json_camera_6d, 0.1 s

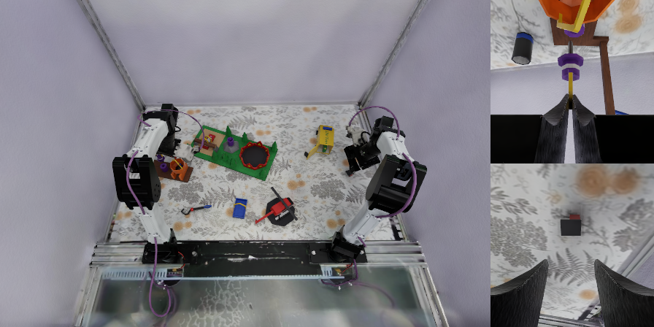R 463 19 1003, -8 29 95, 94 -30 16, 56. L -356 -44 986, -28 43 86, -20 85 -49, 3. Camera 965, -2 -51 -86
{"right": {"position": [0.463, 0.019, 1.003], "rotation": [-0.329, -0.911, 0.249, 0.941, -0.296, 0.163], "gripper": 0.056}, "left": {"position": [-0.356, -0.044, 0.986], "rotation": [0.938, 0.310, 0.154, -0.200, 0.847, -0.492], "gripper": 0.003}}

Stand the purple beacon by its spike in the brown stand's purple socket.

{"right": {"position": [0.463, 0.019, 1.003], "rotation": [-0.329, -0.911, 0.248, 0.941, -0.295, 0.163], "gripper": 0.055}, "left": {"position": [-0.360, -0.043, 0.985], "rotation": [0.926, 0.341, 0.162, -0.217, 0.832, -0.510], "gripper": 0.000}}
